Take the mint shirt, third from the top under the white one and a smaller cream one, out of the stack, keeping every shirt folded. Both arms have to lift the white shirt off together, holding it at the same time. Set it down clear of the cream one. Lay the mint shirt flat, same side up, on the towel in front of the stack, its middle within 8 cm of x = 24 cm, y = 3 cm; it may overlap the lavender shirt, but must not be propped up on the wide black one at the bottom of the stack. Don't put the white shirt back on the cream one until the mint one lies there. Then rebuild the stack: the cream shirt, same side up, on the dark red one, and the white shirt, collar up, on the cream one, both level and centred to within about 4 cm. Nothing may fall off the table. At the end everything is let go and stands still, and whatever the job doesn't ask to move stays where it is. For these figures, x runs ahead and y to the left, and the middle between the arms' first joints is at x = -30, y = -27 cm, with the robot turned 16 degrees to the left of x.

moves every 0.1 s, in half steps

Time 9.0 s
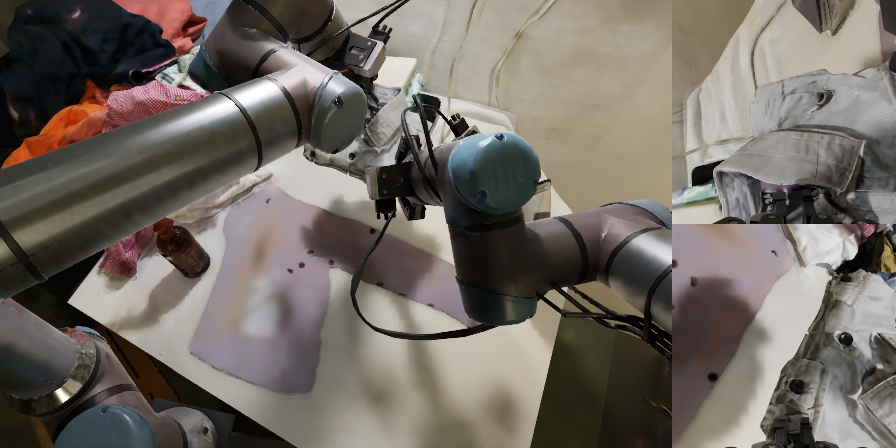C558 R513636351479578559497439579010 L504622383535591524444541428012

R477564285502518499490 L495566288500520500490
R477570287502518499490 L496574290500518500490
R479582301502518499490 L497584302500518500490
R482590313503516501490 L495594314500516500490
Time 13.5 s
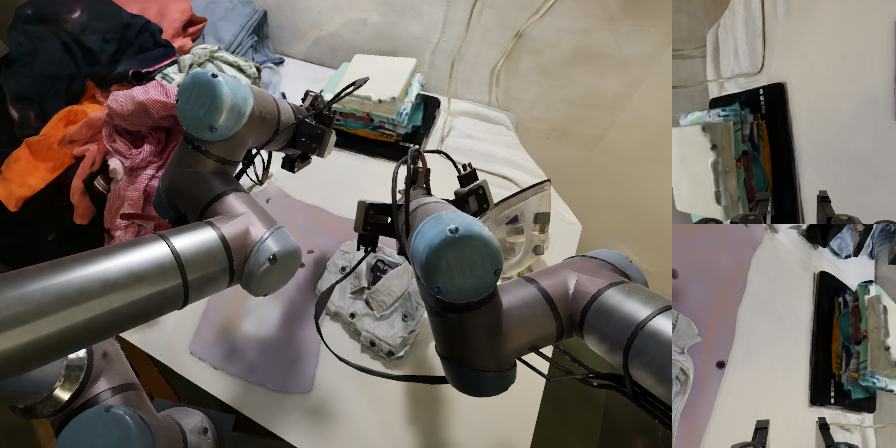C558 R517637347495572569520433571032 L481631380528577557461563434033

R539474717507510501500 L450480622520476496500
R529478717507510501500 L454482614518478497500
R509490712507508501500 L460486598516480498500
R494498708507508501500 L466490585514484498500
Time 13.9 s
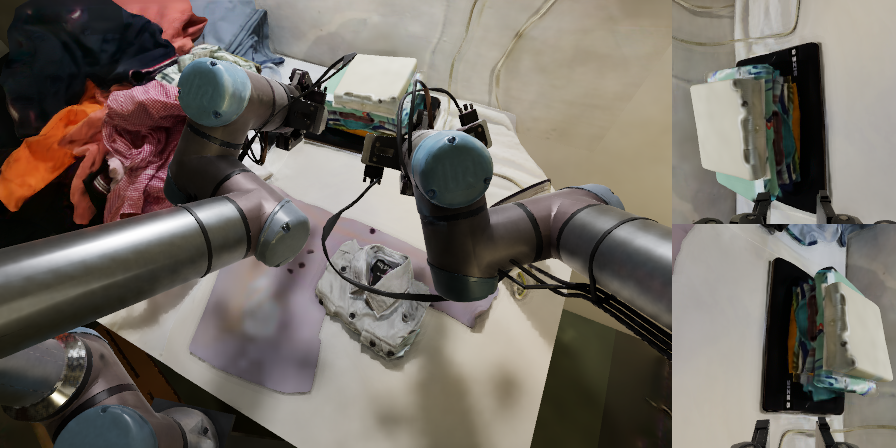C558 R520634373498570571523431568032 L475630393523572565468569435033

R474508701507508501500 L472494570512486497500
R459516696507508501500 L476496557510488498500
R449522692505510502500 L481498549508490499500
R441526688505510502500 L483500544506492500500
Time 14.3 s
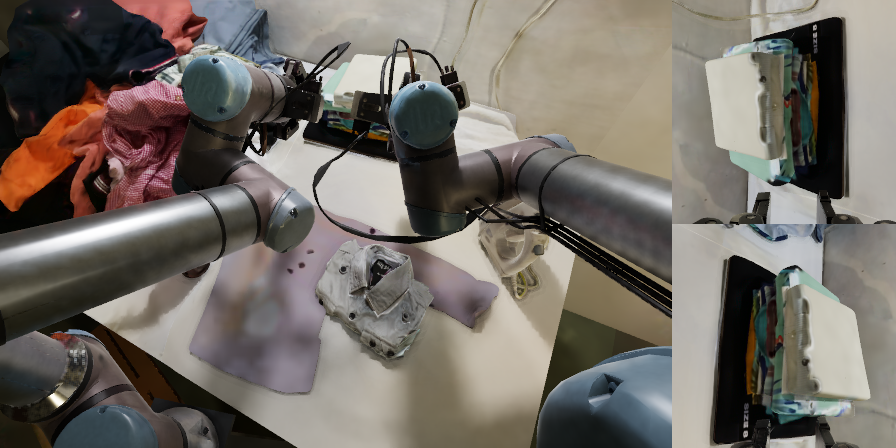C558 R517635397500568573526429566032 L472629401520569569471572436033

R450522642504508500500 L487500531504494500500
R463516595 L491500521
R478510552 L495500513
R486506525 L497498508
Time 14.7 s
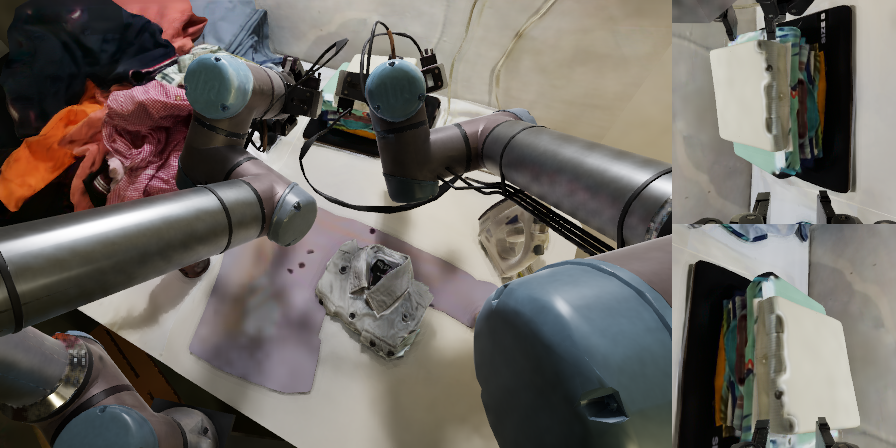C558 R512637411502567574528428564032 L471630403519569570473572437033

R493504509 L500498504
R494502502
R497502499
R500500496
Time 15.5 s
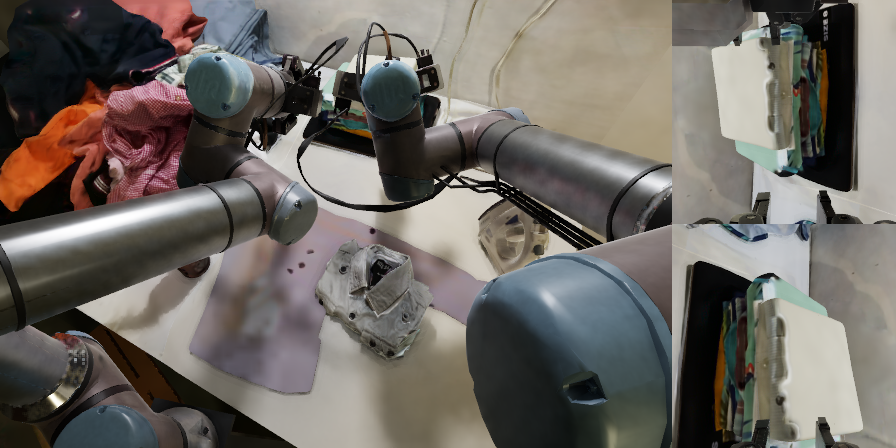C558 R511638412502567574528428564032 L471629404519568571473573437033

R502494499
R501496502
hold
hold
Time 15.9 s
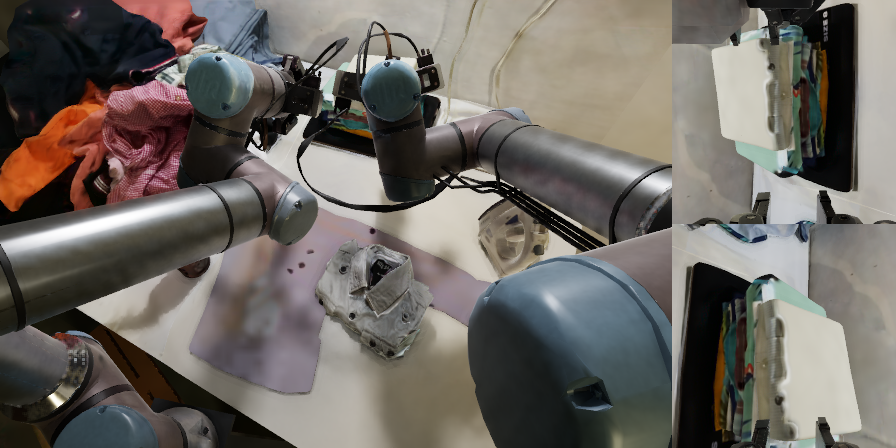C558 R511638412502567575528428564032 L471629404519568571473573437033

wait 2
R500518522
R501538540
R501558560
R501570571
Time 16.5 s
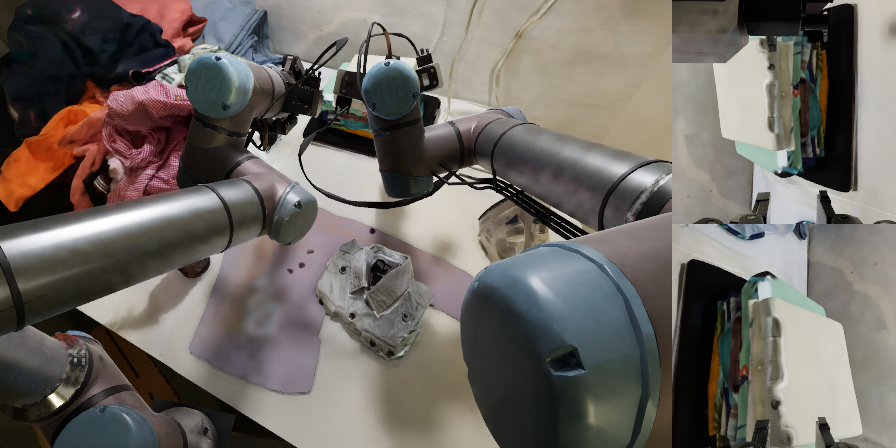C558 R511641416502566575528428563032 L471629404519568571473573437033

R501570571
R502568568497498499500
R502558558
R500550548
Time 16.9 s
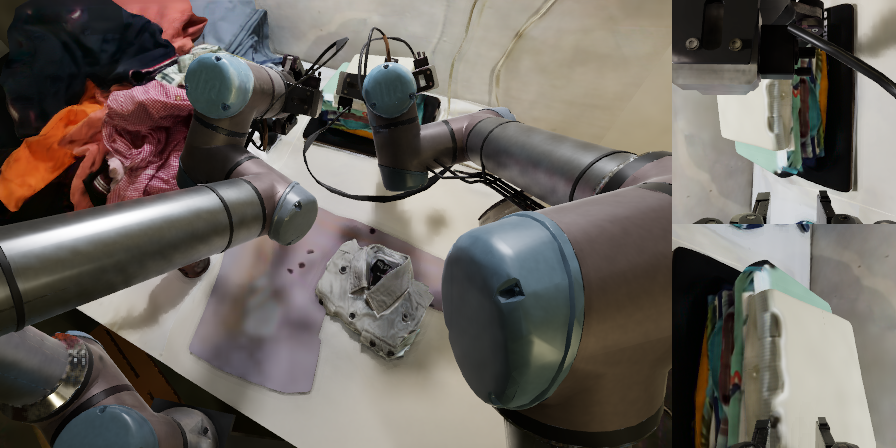C558 R511648424502567575527428564032 L471629404519568571473573437033

R500542541
R499540535
R500530526
R500522515
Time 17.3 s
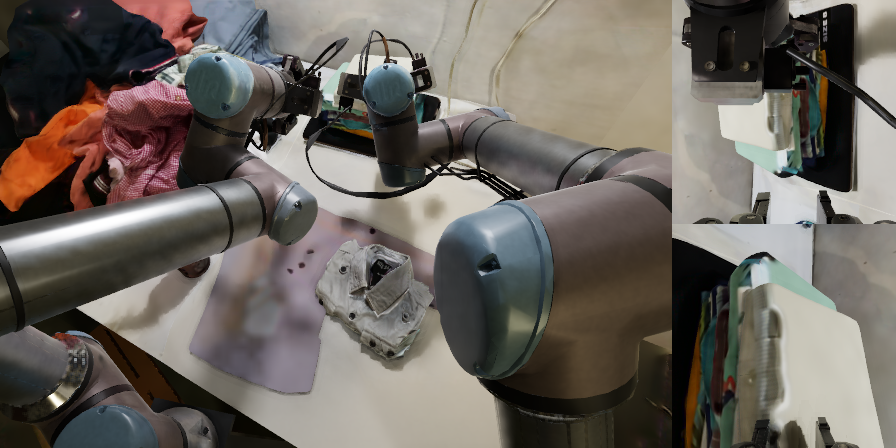C558 R511652428501567574527428564032 L471629404519568571473573437033

R501516508
R499510503
R500508500
R500506500
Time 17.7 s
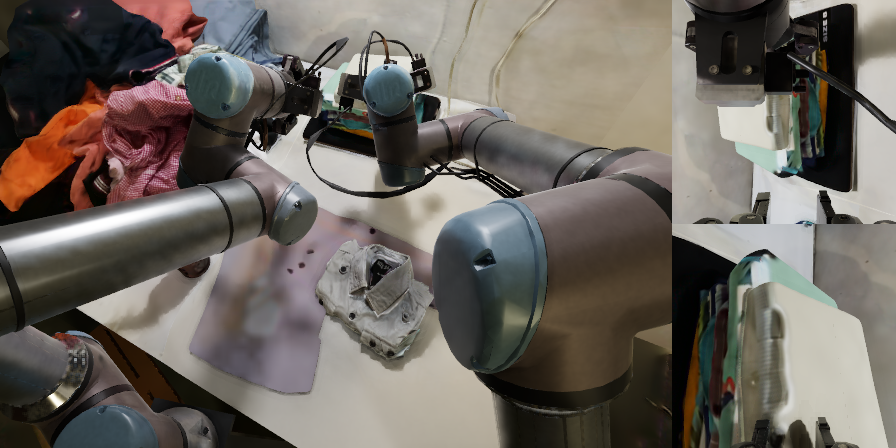C558 R511653429501567574527428564032 L471629404519568571473573437033

R500506500
R500504500
hold
hold
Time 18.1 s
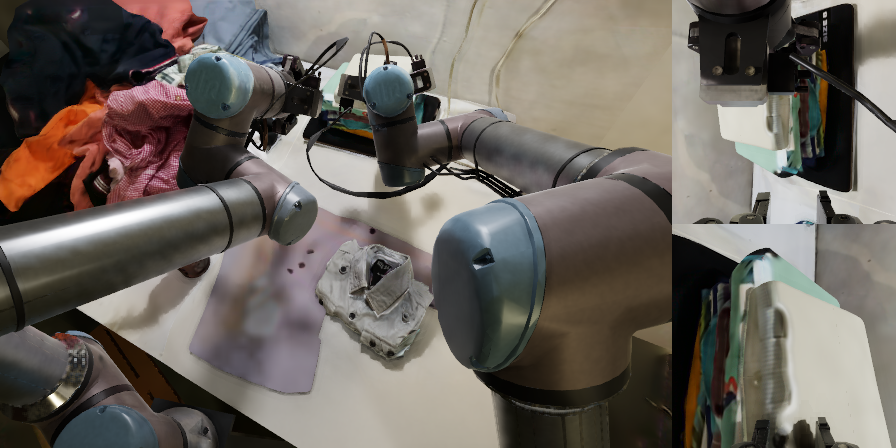C558 R511654429501567574527429565032 L471629404519568571473573437033

hold
hold
hold
hold
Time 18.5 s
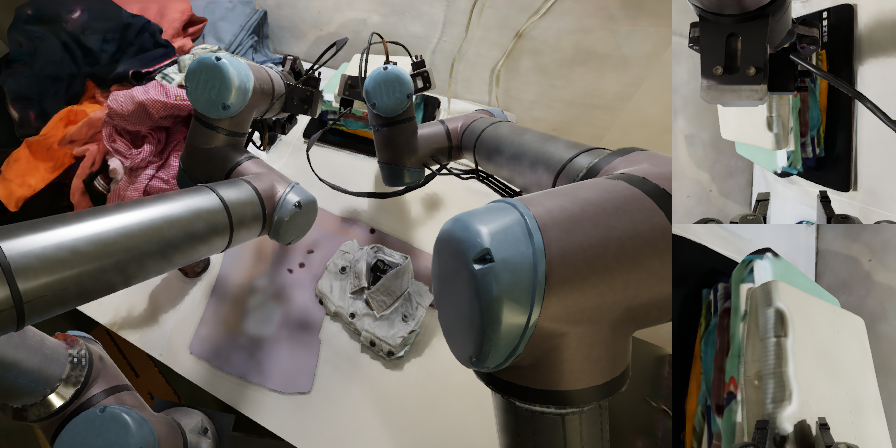C558 R511654429501567574527429565032 L471629404519568571473573437033

R500498500502500499467
R500498500502500499467
R500498500502500499467
hold
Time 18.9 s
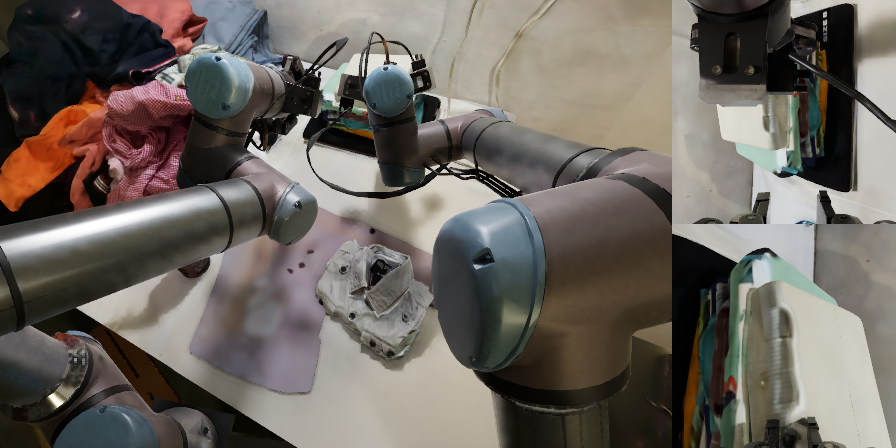C558 R512653429502567574527428564014 L471629404519568571473573437033

R499502498500500500481
R499502498500500500491
R499502498498500501491
R497502499498500501491
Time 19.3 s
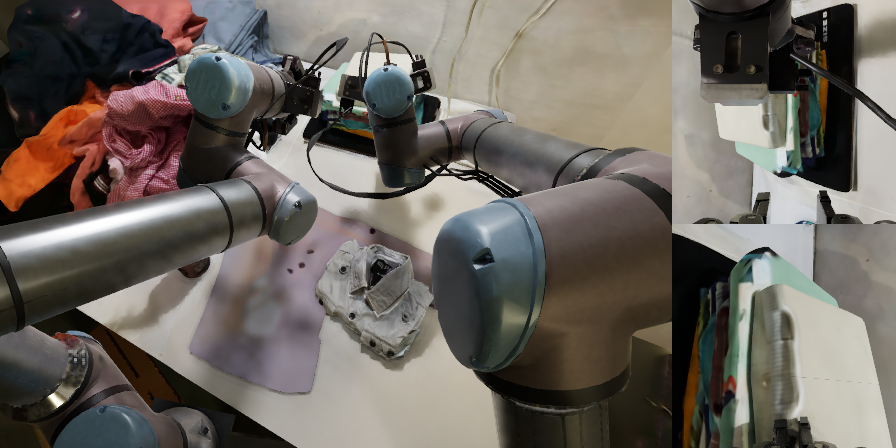C558 R512653429502567574527428564009 L471629404519568571473573437033

hold
hold
hold
hold
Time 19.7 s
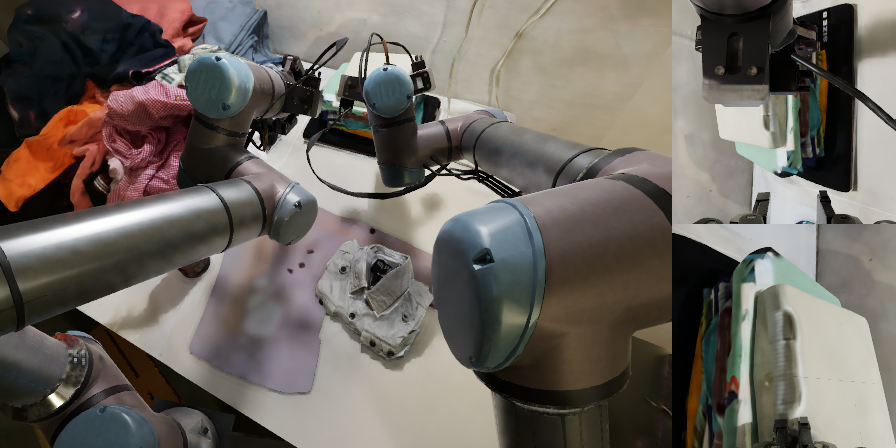C558 R511654429502567574527429565009 L471629404519568571473573437033

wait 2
R500474500 L502504504
R502450499 L506510508
R510428498 L511520517
R519412494 L517528525
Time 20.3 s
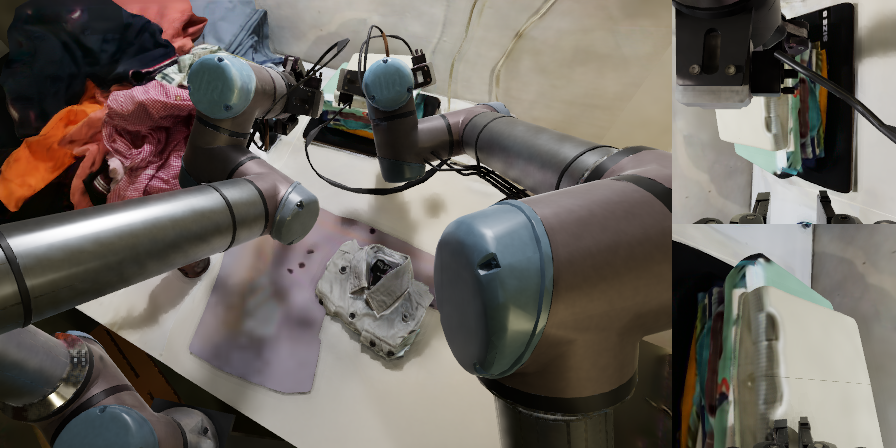C558 R511650429501568574527429565009 L472630405519568571473573437033

R547412487 L529546544
R573414483 L539562559
R594422477 L548576571
R608428473 L554586579
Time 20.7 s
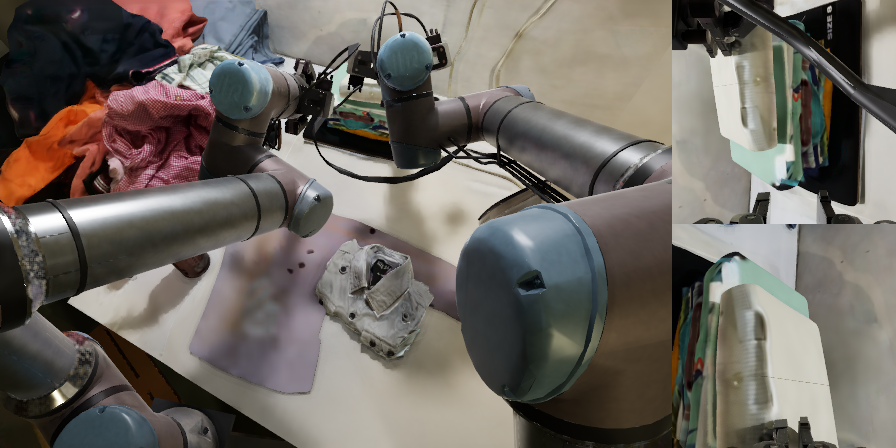C558 R518639427501567574527429565009 L476637411519568571473573437033

R615432470 L558592584502500499500
R620434470 L559594586
R594450477 L544574566
R565466484 L532550545
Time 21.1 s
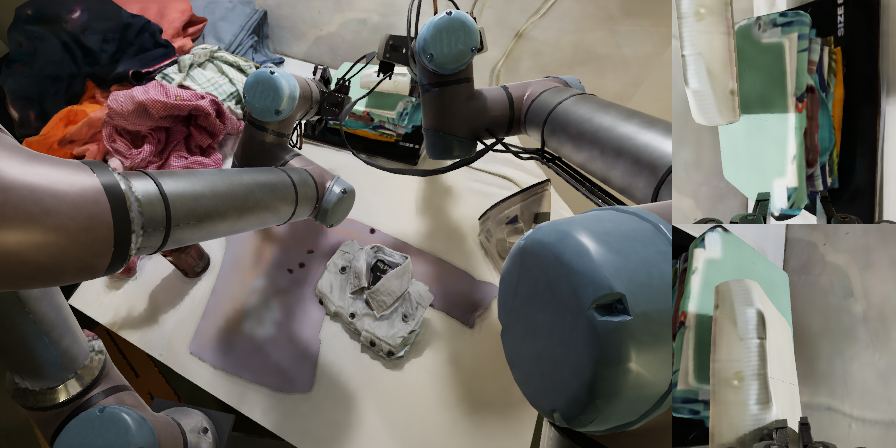C558 R531632424501567574527429565009 L482648421519568571473573437033

R539480489 L517530525
R521490494 L510514513
R511496495 L505506507
R507498497 L502502504
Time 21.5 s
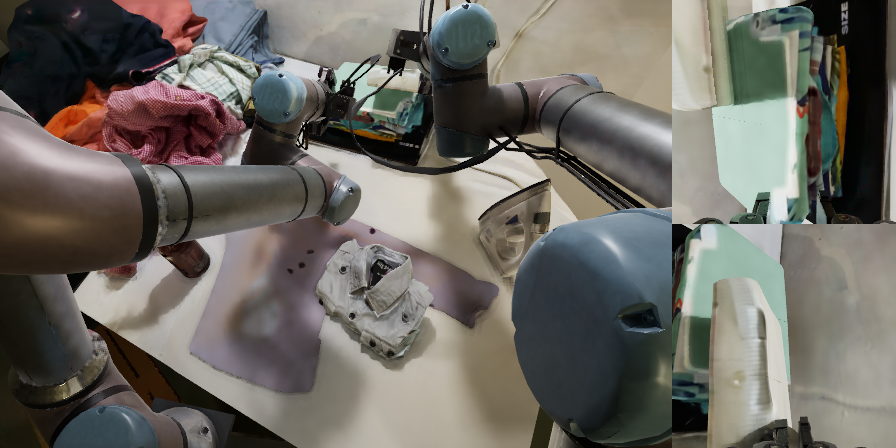C558 R534630423501567574527429565009 L484650423519568571473573437033

R504500498
hold
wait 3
L508520520
L517538541
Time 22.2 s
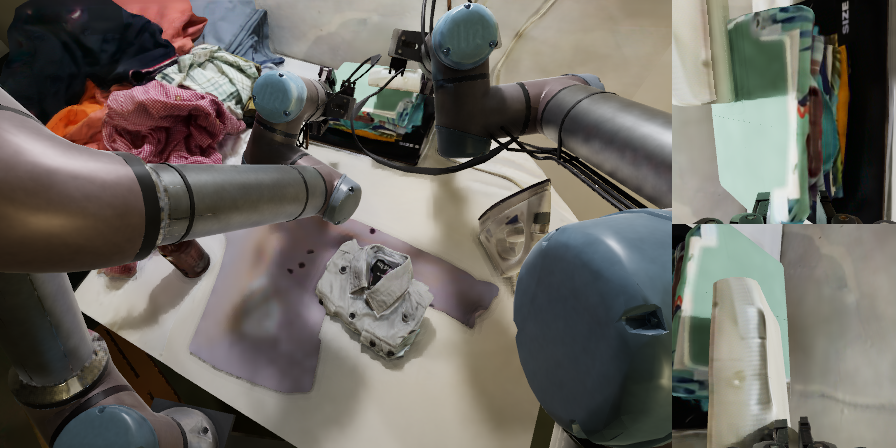C558 R535630423502567574527429565009 L484651424519568571473573437033

L523554556
L527564565
L522560560
L519552553
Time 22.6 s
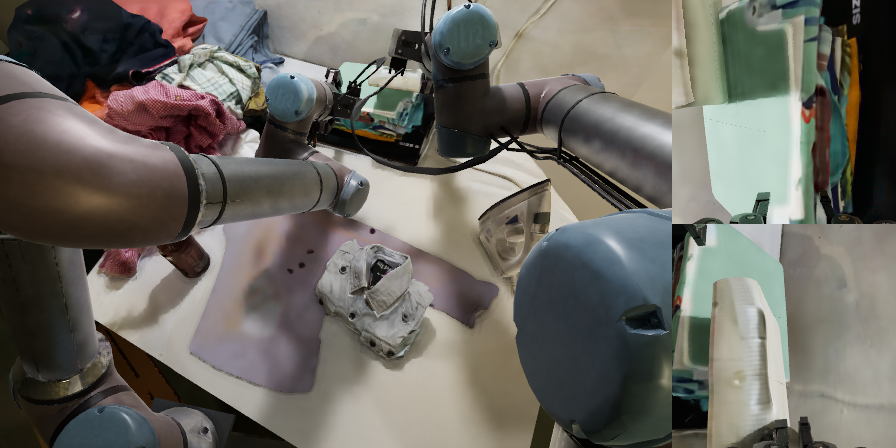C558 R535630423502567574527428564009 L487657431519568571473573437033

L514544546
L512538540
L510528529
L506520519
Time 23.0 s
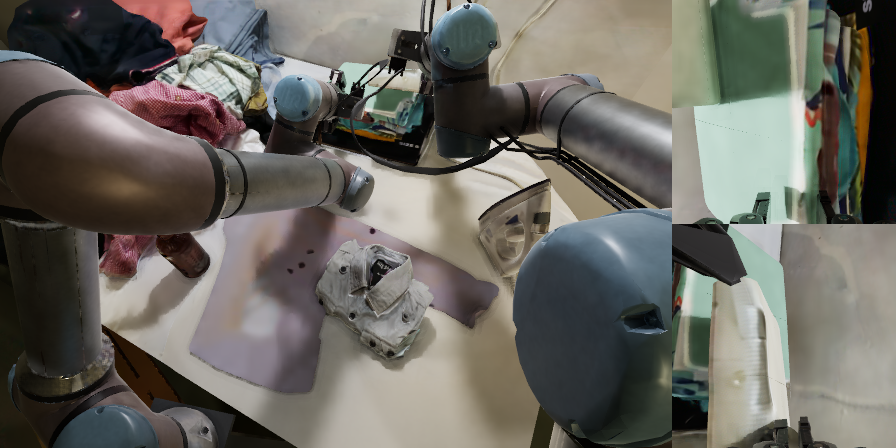C558 R535630423502567574527429564009 L488662436519568571473573437033

L505512511
L502506506
L501504502
hold
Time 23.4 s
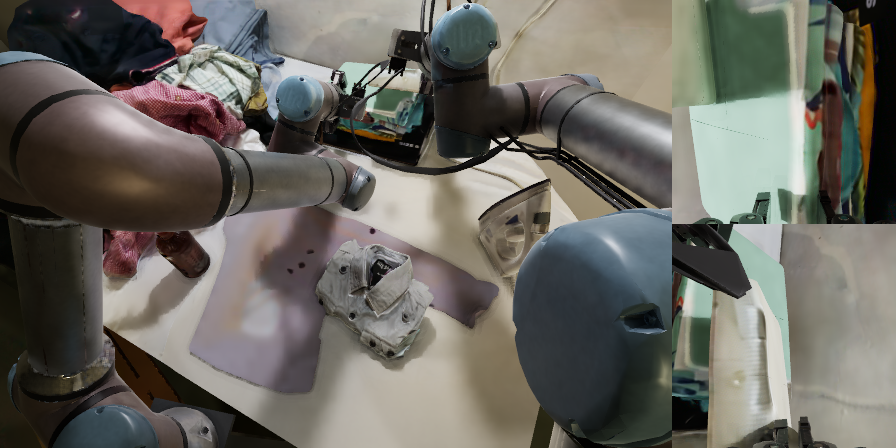C558 R535630423502567574527429564009 L489663437519568571473573437033

hold
hold
hold
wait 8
L500500500500502500468
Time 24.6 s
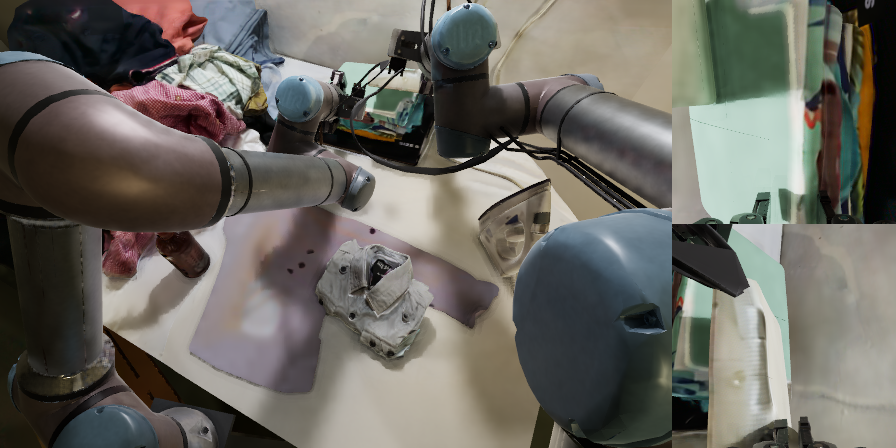C558 R535630423501567574527429565009 L489663437519568571473573438033

L500500500500502500468
L500500500500502500468
hold
L498500501500500500482
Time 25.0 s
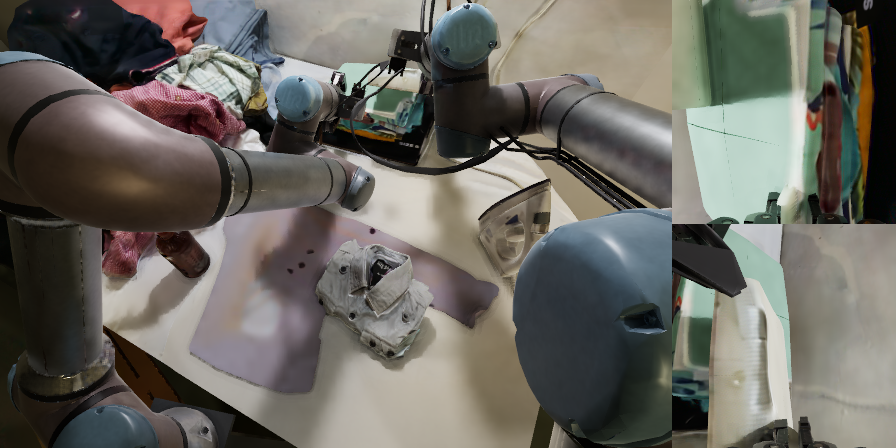C558 R535630423501567574527429565009 L489663436520568571472573438018

L498500501500500500482
L498500501500500500482
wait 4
L498480490
L494460481
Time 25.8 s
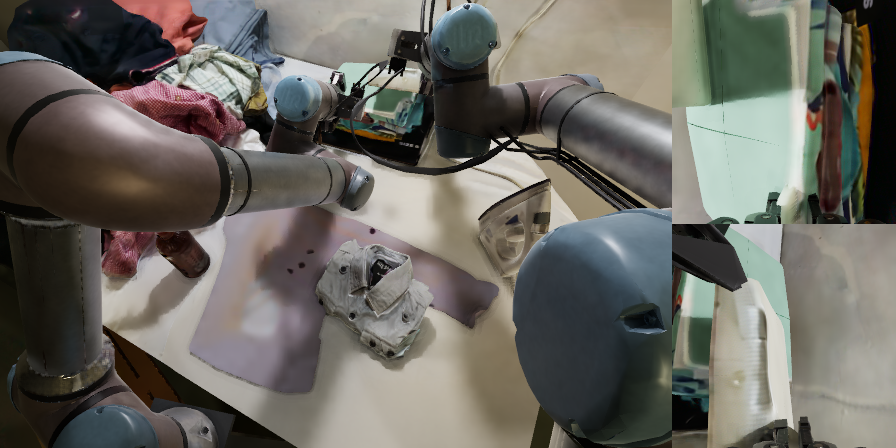C558 R535630423501567574527429565009 L488663436520568571472573438018

R493502503 L486454456
R485504506 L480452435
R471508510 L470466400498500501490
R458512513 L463478373
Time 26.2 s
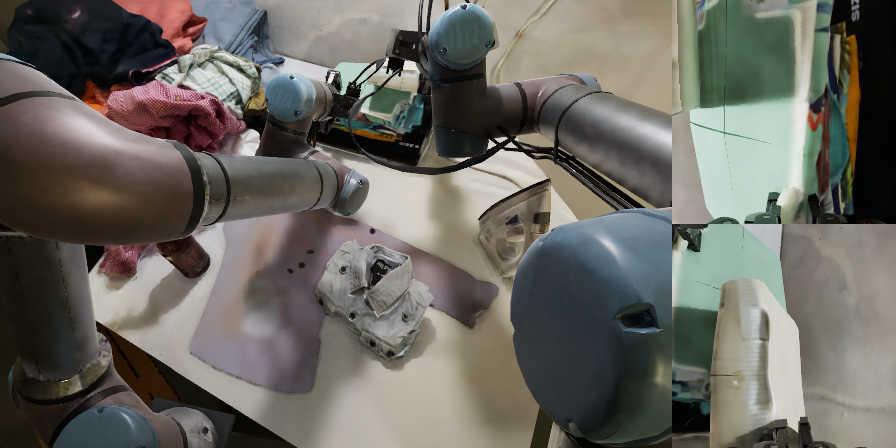C558 R533630424502567574527428564009 L486657429519568571472573437018

R448516515 L458488349496500502490
R442516517 L454494335
R438520517 L452502330494500502490
R436524518 L450508326
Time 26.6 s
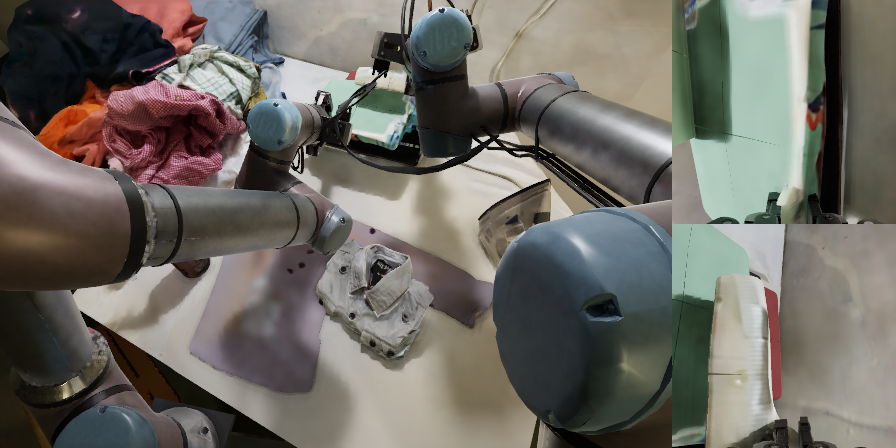C558 R527632425502567574527428564009 L481657410519569570472572436018

R434542518 L452528336494500500490
R434558518498500501491 L455546348492500501490
R436580518496500500491 L461574369490500502490
R438596517494500500491 L466594386488500503490
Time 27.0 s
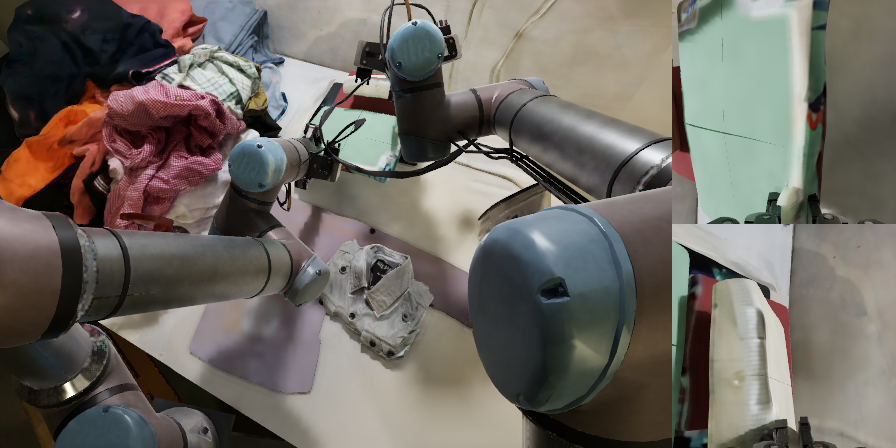C558 R519638427502568573527429565009 L475662392519572567471569434018

R440606516494500500491 L471606402488500503490
R444612516492500501491 L473612414488500503490
R453602513494500500491 L479604433491500504490
R463590511 L484592450493500503490
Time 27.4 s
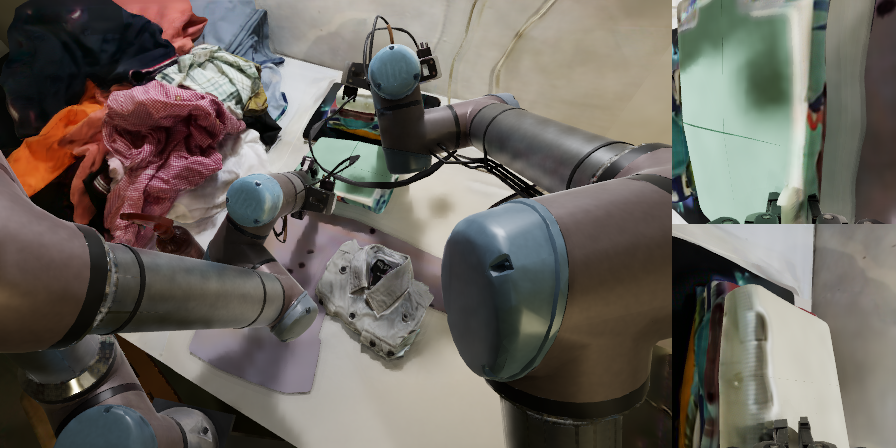C558 R513650429502570571527431567009 L472674381518575564470566431018

R474576506 L491578467494500502490
R484568504 L494568481
R490548502 L497548488
R494534502 L500532494
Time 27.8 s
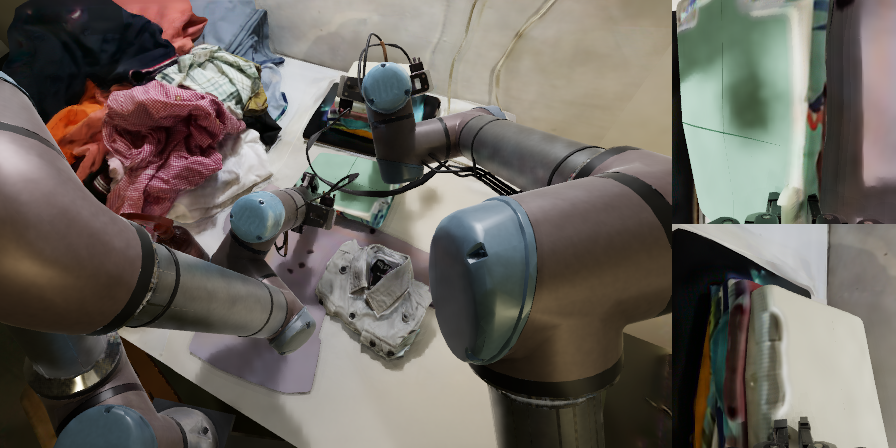C558 R511658430502571571527431568009 L471682378517576563470565430018

R496522502 L500518496
R497514499 L501510497
R497510499 L502506499
R497506499
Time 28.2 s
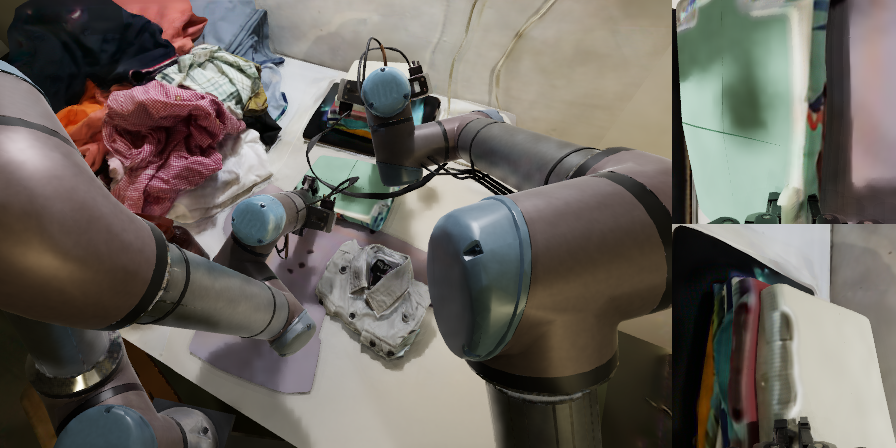C558 R511659430502571571527431568009 L471684378517576562470564430018

R497506499
hold
hold
hold
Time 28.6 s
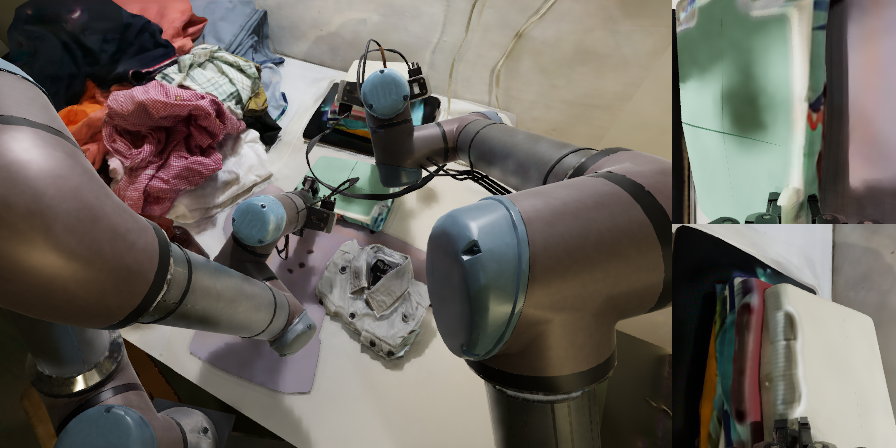C558 R510660430502571571527432568009 L471684378517576562470564430018

hold
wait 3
R502496499500500500523 L499496498500498500516
R501496497500500500523 L499494498500498500516
R501492493500500500523 L498490494500500500516
